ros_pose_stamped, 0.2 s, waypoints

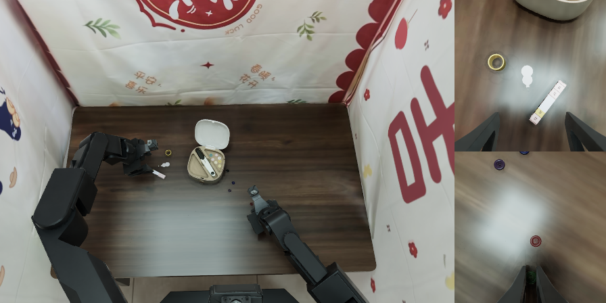R 387 -88 17, 43 25 -87, 51 -86 0, 9. L 546 260 58, 9 -50 -86, -98 -18 0, 59. Camera 56 24 1254, 40 -2 -91, -2 -100 1
right_pose: {position: {x: 0.3870, y: -0.0883, z: 0.0171}, orientation: {x: -0.933, y: -0.253, z: -0.246, w: 0.067}}
right_gripper: {position: 0.0093}
left_pose: {position: {x: 0.5465, y: 0.2600, z: 0.0579}, orientation: {x: 0.743, y: -0.616, z: 0.201, w: 0.168}}
left_gripper: {position: 0.0590}

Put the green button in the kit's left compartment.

right_pose: {position: {x: 0.4156, y: -0.0602, z: 0.0783}, orientation: {x: -0.920, y: -0.270, z: -0.274, w: 0.078}}
right_gripper: {position: 0.0038}
left_pose: {position: {x: 0.5467, y: 0.2598, z: 0.0581}, orientation: {x: 0.743, y: -0.616, z: 0.201, w: 0.168}}
left_gripper: {position: 0.0597}
